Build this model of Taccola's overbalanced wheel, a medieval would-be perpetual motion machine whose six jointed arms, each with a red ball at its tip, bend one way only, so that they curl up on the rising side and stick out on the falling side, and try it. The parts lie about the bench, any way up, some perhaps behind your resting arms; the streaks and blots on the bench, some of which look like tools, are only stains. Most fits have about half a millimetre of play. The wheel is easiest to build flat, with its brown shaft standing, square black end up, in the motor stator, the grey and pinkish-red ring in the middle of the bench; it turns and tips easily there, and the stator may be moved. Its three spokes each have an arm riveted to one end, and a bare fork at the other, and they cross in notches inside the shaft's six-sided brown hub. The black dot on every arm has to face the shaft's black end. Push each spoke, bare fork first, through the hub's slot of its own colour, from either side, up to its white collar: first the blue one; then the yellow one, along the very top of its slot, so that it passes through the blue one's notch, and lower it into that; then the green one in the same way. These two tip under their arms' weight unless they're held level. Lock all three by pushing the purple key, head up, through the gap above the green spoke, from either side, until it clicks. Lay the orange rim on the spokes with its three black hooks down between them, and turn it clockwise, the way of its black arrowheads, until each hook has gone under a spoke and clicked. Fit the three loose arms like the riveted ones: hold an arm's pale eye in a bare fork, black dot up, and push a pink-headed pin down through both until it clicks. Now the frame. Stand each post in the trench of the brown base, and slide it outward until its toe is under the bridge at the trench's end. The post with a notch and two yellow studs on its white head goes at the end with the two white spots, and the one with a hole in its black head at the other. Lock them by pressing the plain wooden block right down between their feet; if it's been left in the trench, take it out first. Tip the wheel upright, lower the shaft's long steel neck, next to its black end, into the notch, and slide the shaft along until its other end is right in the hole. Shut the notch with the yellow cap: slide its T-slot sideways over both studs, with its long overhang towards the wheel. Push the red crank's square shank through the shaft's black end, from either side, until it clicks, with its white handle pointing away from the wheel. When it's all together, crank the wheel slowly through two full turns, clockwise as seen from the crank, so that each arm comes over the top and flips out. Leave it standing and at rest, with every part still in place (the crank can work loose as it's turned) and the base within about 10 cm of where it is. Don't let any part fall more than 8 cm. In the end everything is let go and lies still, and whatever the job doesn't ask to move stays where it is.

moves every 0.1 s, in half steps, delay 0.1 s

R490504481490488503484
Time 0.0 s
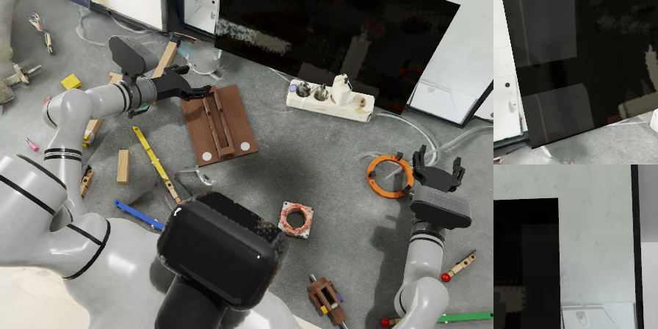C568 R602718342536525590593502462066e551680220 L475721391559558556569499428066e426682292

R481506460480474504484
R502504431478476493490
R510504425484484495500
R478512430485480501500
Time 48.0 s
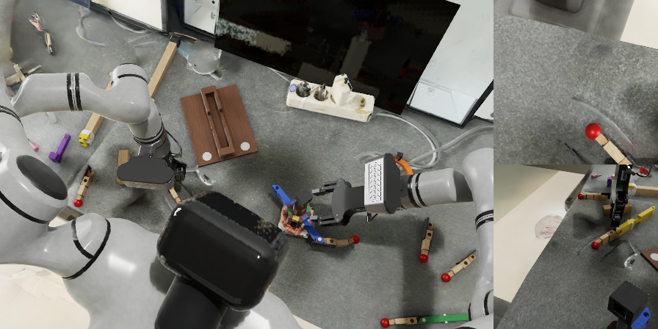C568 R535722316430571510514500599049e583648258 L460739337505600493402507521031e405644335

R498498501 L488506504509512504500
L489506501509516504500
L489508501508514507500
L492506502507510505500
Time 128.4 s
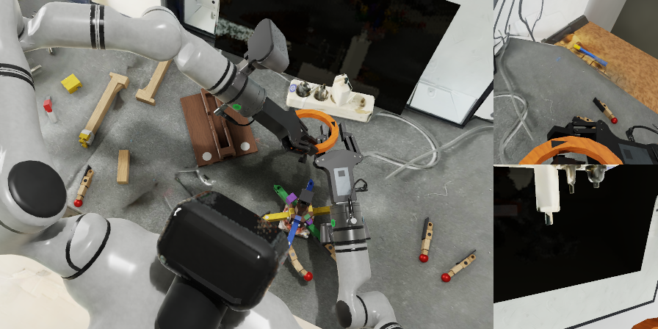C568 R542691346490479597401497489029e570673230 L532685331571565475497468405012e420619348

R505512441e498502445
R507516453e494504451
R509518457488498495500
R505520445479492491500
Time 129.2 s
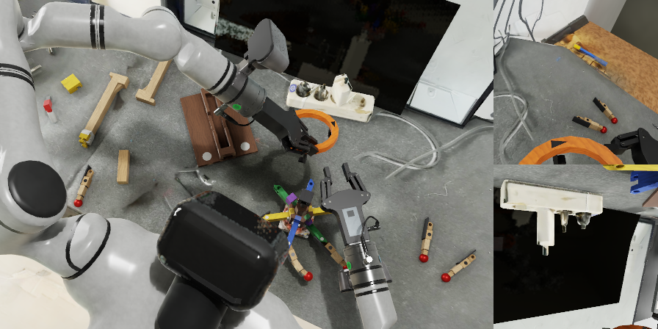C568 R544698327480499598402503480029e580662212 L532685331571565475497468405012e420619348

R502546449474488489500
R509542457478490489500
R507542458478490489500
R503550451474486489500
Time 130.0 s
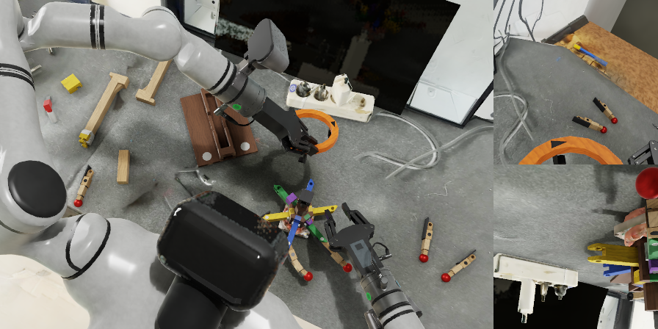C568 R544713312468530590407506465029e588649205 L532685331571565475497468405012e420619348

R501544468476488490500
R501554463473484487500e519470519
R501542472480488492500
R499540478481486490500
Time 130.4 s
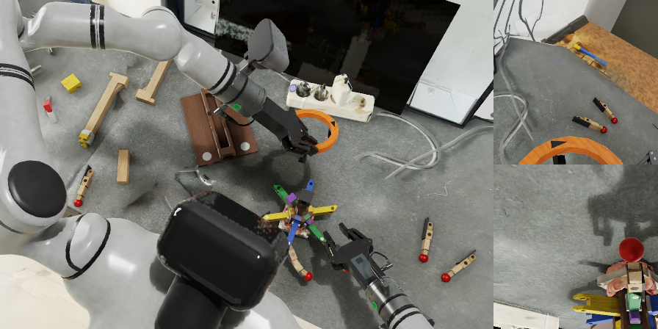C568 R545724303462549578411505454029e592642209 L532685331571565475497468405012e420619348

R496554475473482487500
R492556486467478486500 L498504492506514499490
R488548502470478487500 L494506485515528499490
R486534516485486490500e505500565 L490512469515532499490
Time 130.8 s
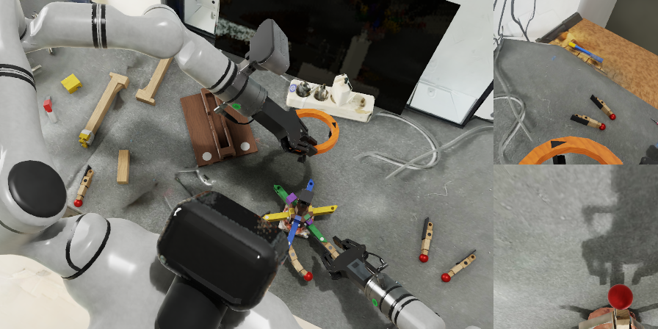C568 R543735299458567562418501443029e596638219 L532686330570566473490472404012e421620348

R486528521495494496500 L488516456512534498490
R484530517 L483522448512534498490
R484528520e488536511 L481526444512532496490
R488516511500500500471e491526500 L480530441513534495490e505536497
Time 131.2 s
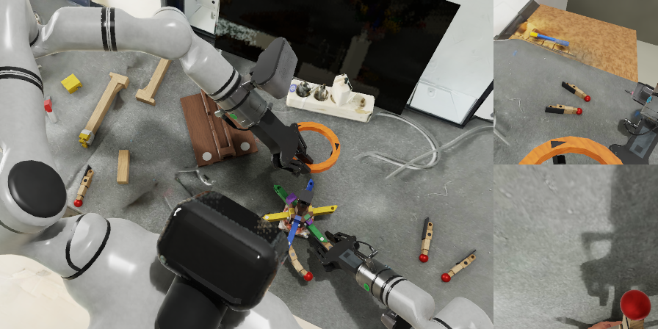C568 R540740303457570557420500440029e596639228 L529689322564568464466483407012e423624348

R496508500501498497471 L480534441513534495490
R503506496499500498483 L481536444511534494490
R503506496499500498486 L483538450511534494490
R503506496500500500486 L489538467511532494490
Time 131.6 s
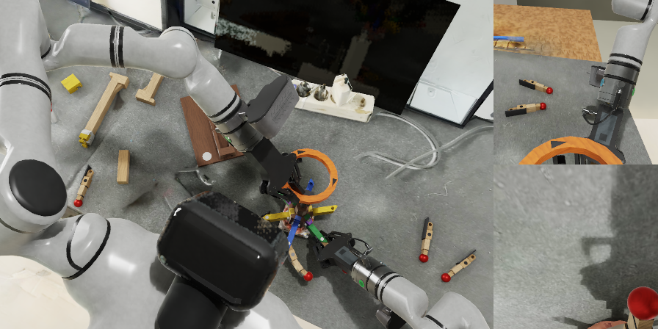C568 R539741304457570557421501439016e595642228 L525696310556570456443494418012e425630348

R503506496500500500486 L492538477510532493490
R503504496 L498552488504518495490
R503504496 L500566491
R503504496 L500546496
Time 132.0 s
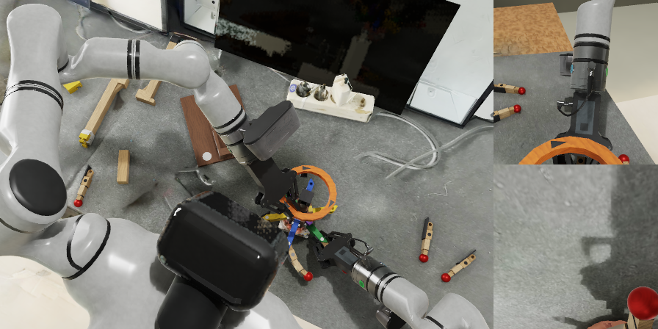C568 R539741304457570557421501439016e595642228 L523706307551571451430501429012e429637347

R503506496 L503540496e504540486
R503504496 L503546501e505544484
R503504496 L497550495
R503504496 L499526494
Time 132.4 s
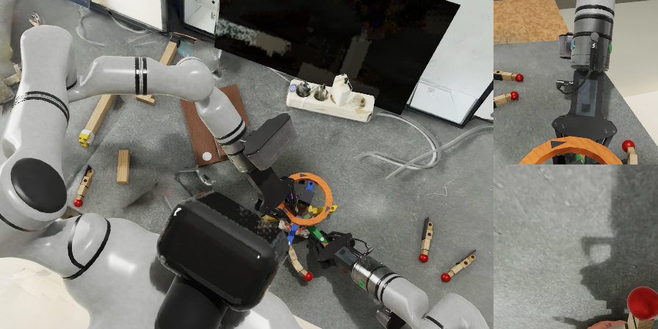C568 R539741304457569557421501439016e595642228 L524716307551571451430501429012e430645344

R503504496 L501520497
R503504496 L503522501
R503504496 L501524497
R501504497 L501518497
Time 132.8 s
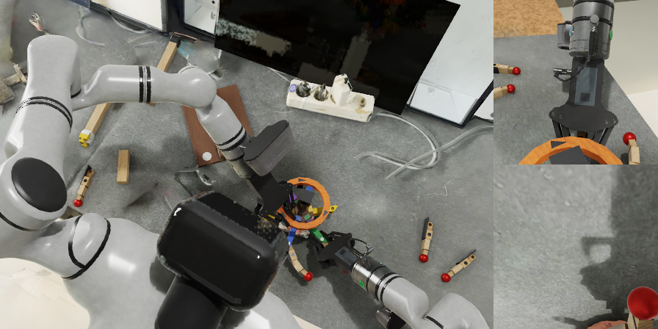C568 R539741304457569557421501439016e595642228 L523721307551571451430501429012e430648343

R502504499 L500516500
R502504499 L500514500
R502504499 L501514497
R502504499 L502514499
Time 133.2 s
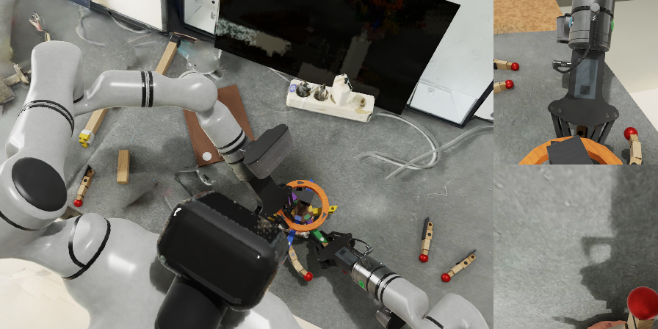C568 R539741304457569558421501439016e595642228 L523724307551571451430500429012e431650342

R502504499 L502512499
R502504499 L500506500
R502504499
R502504499
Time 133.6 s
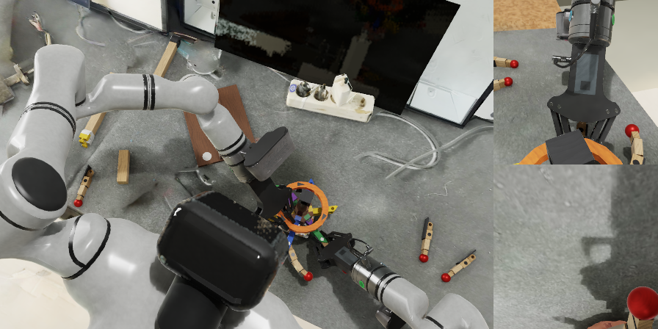C568 R539741304457569558421501439016e595642228 L524726307551571451430500429012e431652341

R502504499
R502504499
R502504499
R502504499
R502504499
R502504499 L502514499
R502504499 L502528499
R501504497 L500534496
R501504497 L501534497
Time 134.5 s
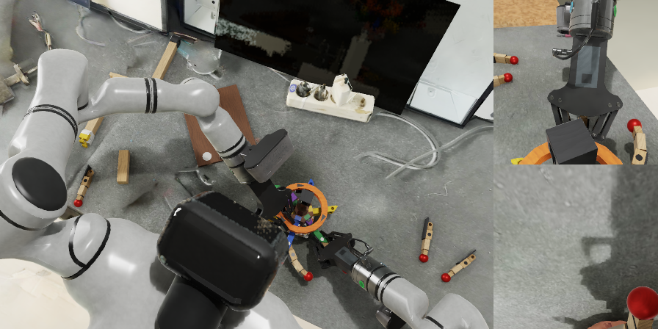C568 R539741304457569558421501439016e595642228 L524730307551570451430501429012e432653340

R502504499 L501522497
R502504499 L501516497
R502504499 L500516500
R501504497 L495510503500514500490
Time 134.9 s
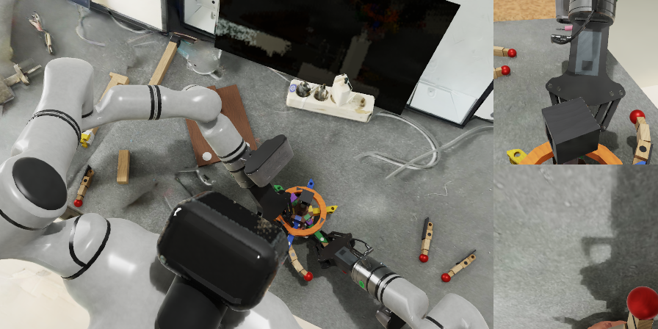C568 R539741304457569558421501439016e595642228 L524734307551571451430501429012e434656338

R501504497 L490502503500530500490
R502504499 L495500503501518502490
R502504499 L497500504501518502490
R502504499 L490502507500530500490
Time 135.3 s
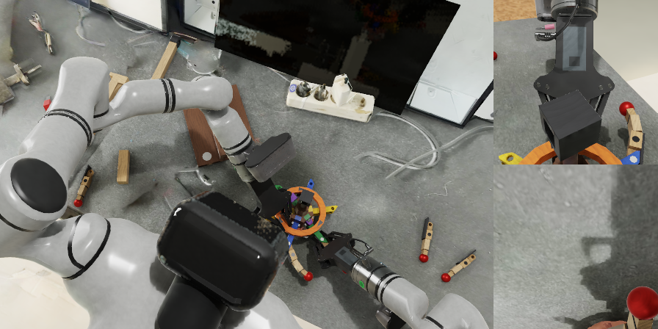C568 R539741304457569558421501439016e595642228 L522735308543571444420501439012e441655339

R501504497 L494500510498534501490
R501504497 L495500507499534503490
R504504498 L496498500501522502490
R505504497 L497498495501508502490
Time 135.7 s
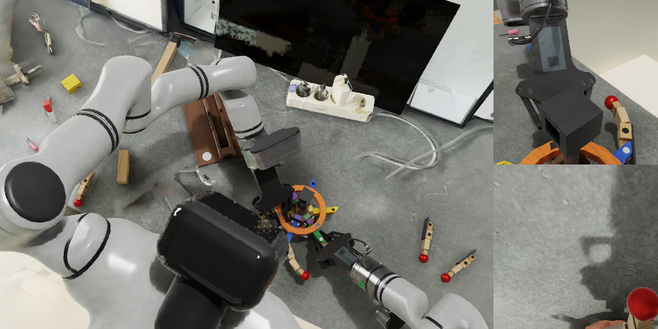C568 R539741304457569558421501439016e595643228 L521735310531570436409501457012e457653337

R504504498
R504504498
R504504498
R504504498
R504504498
R504504498
R504504498
R504502498 L499502498
R502502499
hold
R500502500 L500502500497500499490
L500502500497500499514e512500493
L500502500498500501506
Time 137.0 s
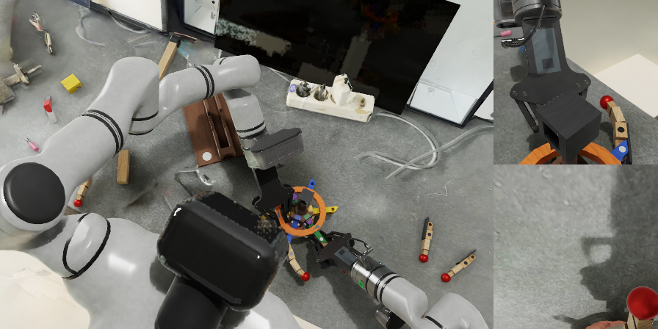C568 R539741305457570557421501439016e595643228 L521735310530570435409501459012e460653336

hold
L504498500
L504500500
L503500505
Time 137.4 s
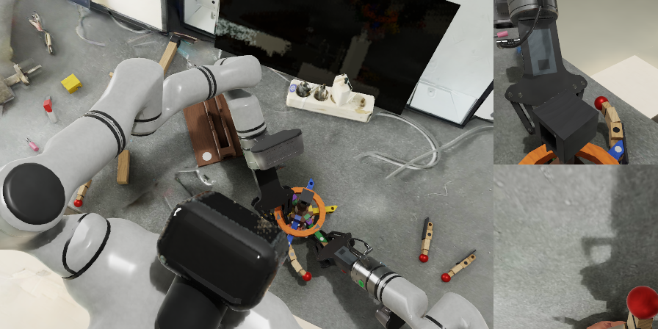C568 R539742305457570557421501439016e595643228 L520735309528569434408500460018e461653336

L503500505
L504500503
L504500503
L504500503
L504500503
L504500503
L504500503
L504500503
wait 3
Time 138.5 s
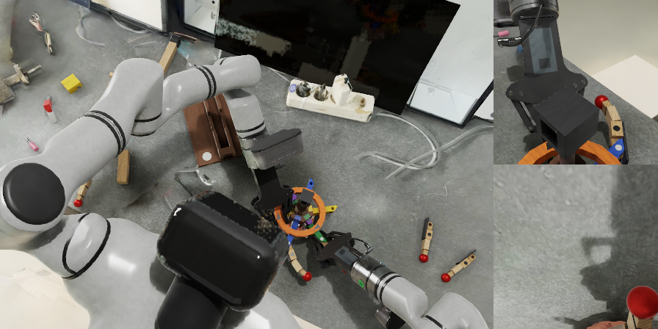C568 R539742305457570557421501439016e595643228 L520736310529570434408500460017e460652336

R499500498498500501514 L502480504
R499500498498500501512 L501460506
R500500500500500500509 L490448524
R496492509 L481446540
R509468491 L482424539506492508531
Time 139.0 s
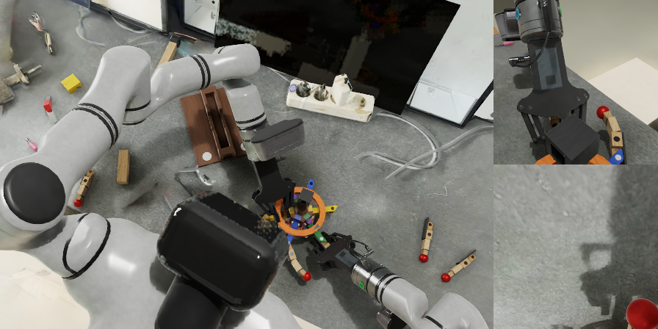C568 R540743303458571556421501439026e595642228 L520727312529569434409500459017e456648340

R521446471 L487402530510484515531
R519460481 L490410528515482515520
R508482498 L496428527517480516500
R492488506 L500446518513486511500
